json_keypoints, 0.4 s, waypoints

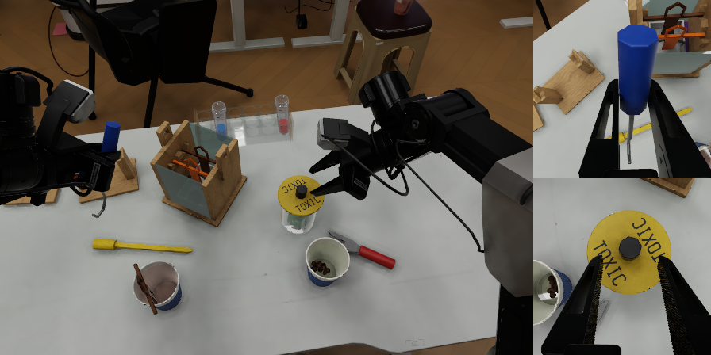R 396 -129 158, 13 70 -70, 98 -18 0, 41. L 441 200 250, 66 -35 -67, -56 -82 -12, 20. Camera 74 13 688, 54 -9 -84, -16 -99 0
{"right": {"points": [379.7, -212.5, 242.4, 365.4, -123.1, 157.9, 425.8, -134.5, 158.0]}, "left": {"points": [362.0, 241.5, 330.5, 429.8, 183.2, 248.0, 452.1, 216.0, 252.7]}}

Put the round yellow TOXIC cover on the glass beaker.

{"right": {"points": [379.8, -212.5, 242.4, 365.3, -123.1, 157.9, 426.0, -134.5, 157.9]}, "left": {"points": [369.9, 326.3, 262.8, 404.8, 301.8, 150.2, 416.4, 318.0, 152.1]}}
